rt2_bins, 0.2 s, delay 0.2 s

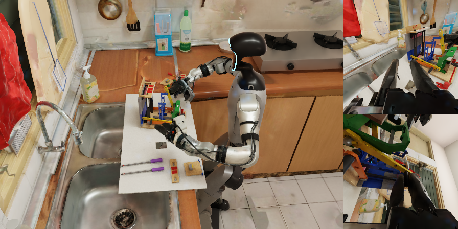R 335 -73 126, 41 89 22, -39 -5 92, 8. L 323 186 141, 78 -62 -5, -62 -77 -18, 23. Camera 143 1033 919, 12 -76 -64, -99 -16 0

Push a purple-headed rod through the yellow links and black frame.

0 129 128 128 129 131 128 255 128 128 128 128 128 128 174
